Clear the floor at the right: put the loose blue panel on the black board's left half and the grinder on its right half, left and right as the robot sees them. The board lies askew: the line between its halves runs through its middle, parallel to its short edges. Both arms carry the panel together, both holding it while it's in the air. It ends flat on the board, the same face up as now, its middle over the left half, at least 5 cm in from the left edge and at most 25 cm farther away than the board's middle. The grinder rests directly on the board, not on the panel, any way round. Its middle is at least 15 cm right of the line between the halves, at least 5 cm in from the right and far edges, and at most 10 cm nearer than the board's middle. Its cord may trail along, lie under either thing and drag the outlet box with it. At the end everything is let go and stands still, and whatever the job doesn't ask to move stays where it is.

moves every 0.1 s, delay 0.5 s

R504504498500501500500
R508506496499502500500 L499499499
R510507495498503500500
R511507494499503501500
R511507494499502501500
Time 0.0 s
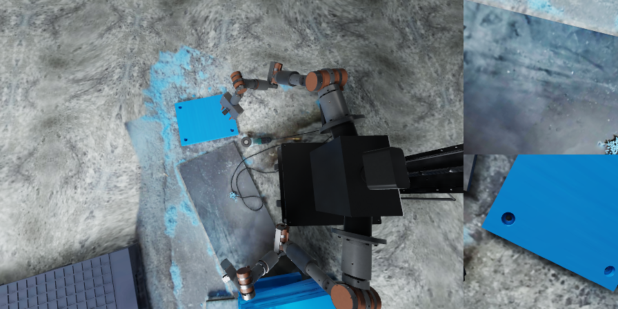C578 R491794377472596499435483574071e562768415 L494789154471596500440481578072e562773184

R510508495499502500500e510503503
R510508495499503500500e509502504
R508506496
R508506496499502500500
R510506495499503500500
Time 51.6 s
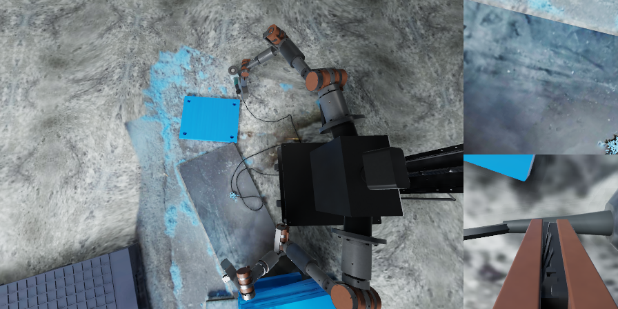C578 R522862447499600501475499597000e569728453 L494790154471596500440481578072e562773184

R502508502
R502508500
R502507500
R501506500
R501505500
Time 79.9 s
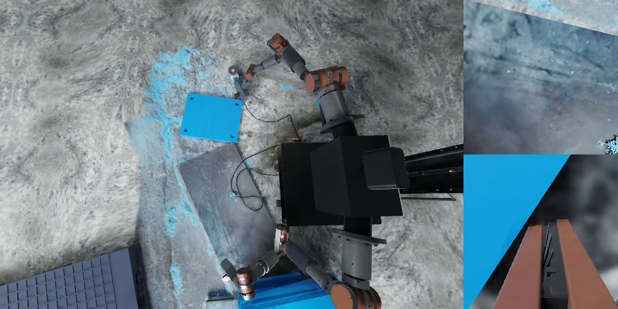C578 R513873446478597495457495590000e577741449 L494790154471596500440481578072e562773184

R499500486
R499500487
R499500487
R499500487
R498499487
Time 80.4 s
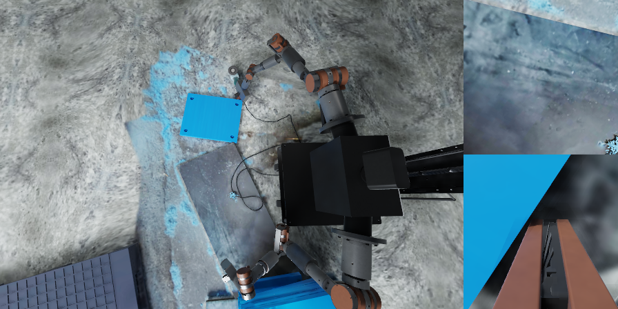C578 R513873446478598495457495590000e577741449 L494790154471596500440481578072e562773184

R498498487
R499497486
R500496487
R500496486
R499497486
R499497486
R499496486
R499496486
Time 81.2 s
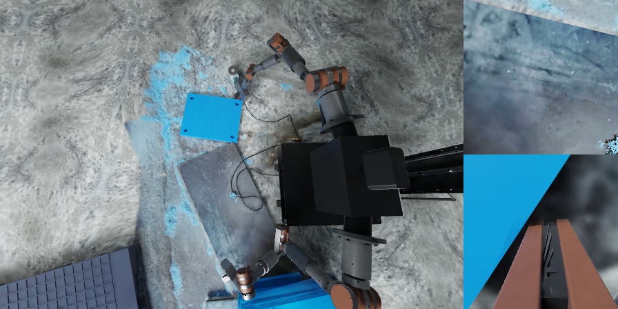C578 R513872446478598495457495590000e577740450 L494790154471596500440481578072e562773184

R500496486
R499496486
R499496486
R499496486
R499496486
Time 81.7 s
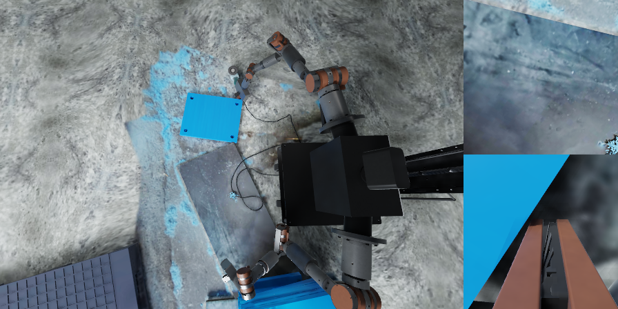C578 R513870446479598495457495590000e577738451 L494790154471596500440481578072e562773184

R500497486
R500497486
R499496486
R499496486
R500496486
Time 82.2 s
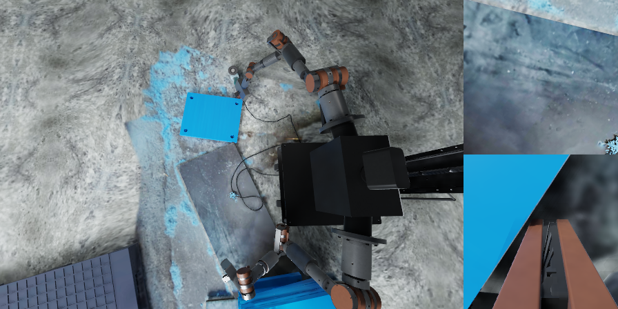C578 R513869446479598495457495590000e577736452 L494790154471596500440481578072e562773184

R499496486
R499497486
R500497486
R500496486
R499496486
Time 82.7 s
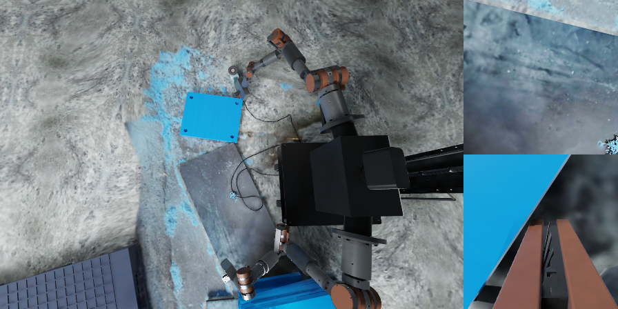C578 R513867446478598495457495590000e576735452 L494790154471596500440481578072e562773184

R499496486
R500496486
R500497486
R499497486
R499498486
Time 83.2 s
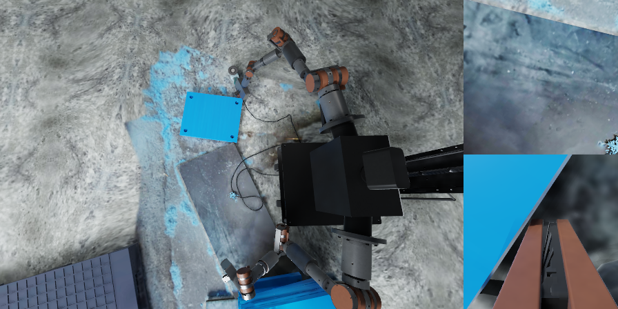C578 R513865446478598495457495590000e576733453 L494790154471596500440481578072e562773184

R499499486
R500499486
R500499486
R499499486
R499500487
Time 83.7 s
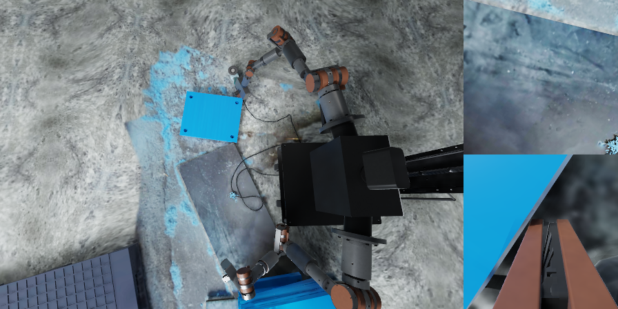C578 R513864446479598495457495590000e576731454 L494790154471596500440481578072e562773184

R500500486
R499499486
R499499487
R500500486
R499500486
R499499487
R499499487
R499500486
R499500486
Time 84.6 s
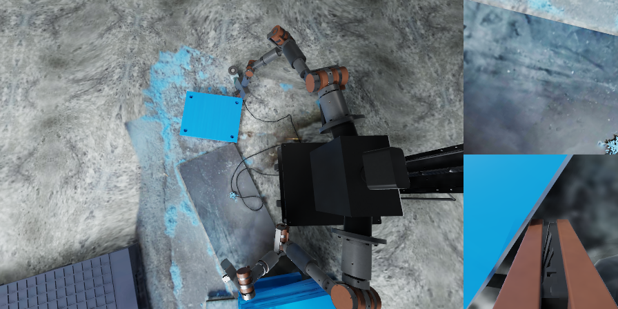C578 R513864446478598495457495590000e576731454 L494790154471596500440481578072e562773184

R500499487
R501500487
R502500486
R502499487
R503500486
